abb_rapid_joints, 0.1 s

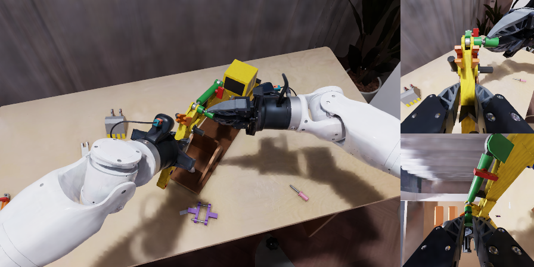R joints -46 -33 29 -89 145 46 17, 463 -58 271, 26 97 1, 0 1 -100, 15. L joints 31 -35 -17 -121 -86 39 24, 451 19 214, 55 -53 -64, -69 -72 0, 20. Camera 84 62 819, 52 -12 -84, -23 -97 0
T_ROB_R: MoveAbsJ [-45.8,-33.4,29.1,-88.5,144.9,45.7,16.5], vmax, fine, tool0;
T_ROB_R: g_MoveTo 14.6;
T_ROB_L: MoveAbsJ [30.6,-35.3,-17.2,-121.0,-86.2,38.7,24.4], vmax, fine, tool0;
T_ROB_L: g_MoveTo 19.9;

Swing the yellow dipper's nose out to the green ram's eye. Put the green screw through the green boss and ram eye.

T_ROB_R: MoveAbsJ [-46.0,-33.0,29.1,-89.0,145.0,45.0,16.6], vmax, fine, tool0;
T_ROB_R: g_MoveTo 27.6;
T_ROB_L: g_MoveTo 33.2;
